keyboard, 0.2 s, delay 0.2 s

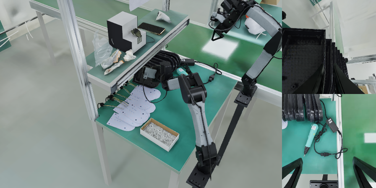R 451 757 1276, -39 89 24, 57 2 82, 98. L 66 938 1179, -44 26 86, 23 -89 39, 19. Camera 1059, 0 70 72, 100 0 0

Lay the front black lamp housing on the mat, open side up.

L> f2 w4 x1
